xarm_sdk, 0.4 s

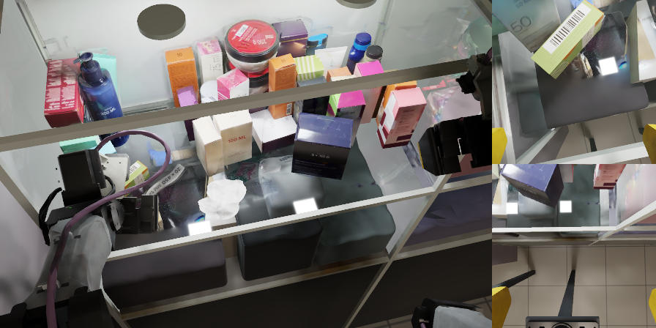R 194 -274 313, 48 -1 -88, -2 -100 0, 94. L 340 234 84, 56 -6 -83, -19 -98 -5, 94. Camera -101 97 820, 55 -12 -83, -22 -98 0
right.set_servo_cartesian([194.2, -274.3, 312.6, 180.0, -28.8, -0.9])
right.set_gripper_position(850)
left.set_servo_cartesian([339.6, 234.0, 83.6, -176.2, -33.9, -13.1])
left.set_gripper_position(850)

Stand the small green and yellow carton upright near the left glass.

left.set_servo_cartesian([374.7, 234.0, 74.9, -176.0, -36.0, -16.5])
